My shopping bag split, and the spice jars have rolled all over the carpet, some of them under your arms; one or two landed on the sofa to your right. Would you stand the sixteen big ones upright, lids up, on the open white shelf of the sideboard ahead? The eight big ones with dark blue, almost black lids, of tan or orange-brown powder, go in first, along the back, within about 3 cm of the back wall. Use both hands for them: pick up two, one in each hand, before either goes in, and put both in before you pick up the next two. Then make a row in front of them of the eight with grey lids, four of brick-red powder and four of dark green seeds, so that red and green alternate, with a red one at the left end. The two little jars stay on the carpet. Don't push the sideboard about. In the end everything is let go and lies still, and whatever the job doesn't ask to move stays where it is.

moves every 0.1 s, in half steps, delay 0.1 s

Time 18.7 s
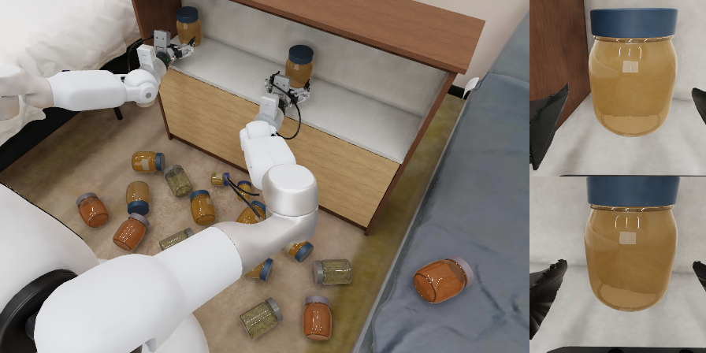C552 R528668482537500593593498463096e518632333 L433670535529500596596501471095e345636411

R482502434498498508500 L483498429498502513500e437492484
R480504435496498512506 L483498429495502519506e439488483
R480500435495498515506 L481498430495502524506
R479494438493496520500 L483498433497502530505
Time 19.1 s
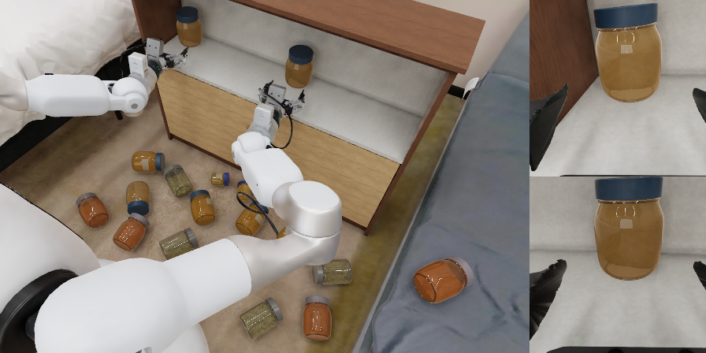C552 R523669470536505593593505464099e526630322 L429670521529507595595514470099e334633408

R481496437493496523500 L483502436494502534500
R481498437492498526500 L483508440494504536500
R478506439490500529500e527504440 L482512446494506536500
R472516449490500529500e517514450 L480530458494506536500
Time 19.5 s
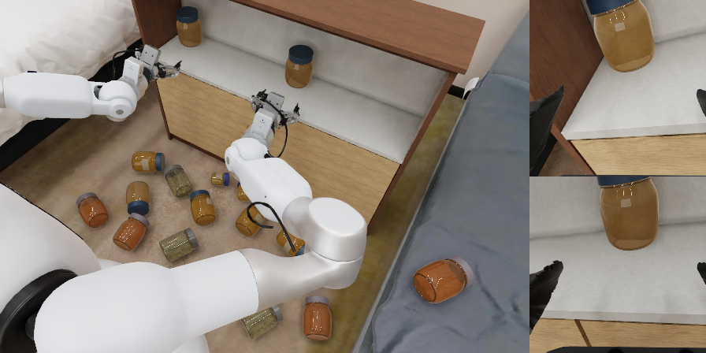C552 R518670458532518593591520465101e532629313 L424673509527519594587537467100e326628406

R471532455490500529500 L478540471495506535500
R470550465488500530500 L477550481494506536500e487500494
R469552475488500530500 L479554485494508536500e491502493
R469556479488502530500 L479554485494508536500
